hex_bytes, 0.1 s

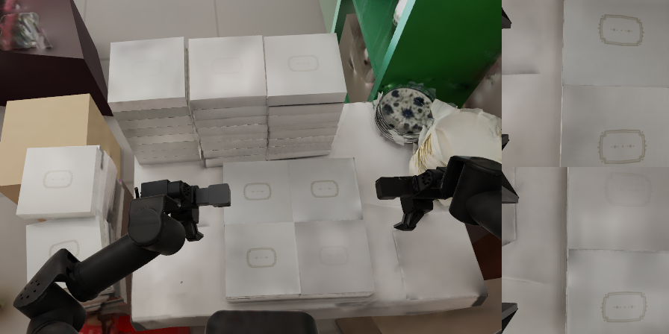R 362 1066 403, -25 97 6, -5 -7 100, 95. L -140 1064 379, 23 97 8, 6 7 -100, 96. Camera 1232, -1 90 44, 100 1 0

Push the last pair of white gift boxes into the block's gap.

done
